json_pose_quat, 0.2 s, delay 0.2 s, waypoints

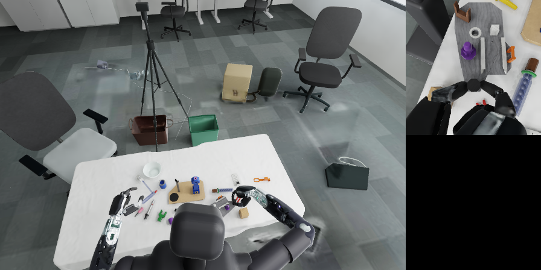R 335 -226 88, -22 45 -87, 90 44 0, 18, tips 17 20 127, 21 69 146, 6 38 86, -11 34 83, -29 33 81. L 346 271 243, 71 -59 -38, 70 54 47, 38, tips -35 5 128, -35 73 145, -11 34 84, 6 36 82, 22 39 80. Camera -67 -34 1186, 63 -3 -78, -5 -100 0
{"right": {"position": [0.335, -0.226, 0.088], "rotation": [0.221, -0.510, -0.820, -0.136], "gripper": 0.018, "thumb": [0.017, 0.020, 0.127], "index": [0.021, 0.069, 0.146], "middle": [0.006, 0.038, 0.086], "ring": [-0.011, 0.034, 0.083], "little": [-0.029, 0.033, 0.081]}, "left": {"position": [0.346, 0.271, 0.243], "rotation": [0.554, 0.477, 0.681, -0.044], "gripper": 0.038, "thumb": [-0.035, 0.005, 0.128], "index": [-0.035, 0.073, 0.145], "middle": [-0.011, 0.034, 0.084], "ring": [0.006, 0.036, 0.082], "little": [0.022, 0.039, 0.080]}}

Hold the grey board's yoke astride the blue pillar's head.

{"right": {"position": [0.335, -0.226, 0.103], "rotation": [0.219, -0.511, -0.820, -0.134], "gripper": 0.000}, "left": {"position": [0.346, 0.271, 0.242], "rotation": [0.556, 0.474, 0.681, -0.043], "gripper": 0.045, "thumb": [-0.035, 0.006, 0.128], "index": [-0.034, 0.072, 0.145]}}
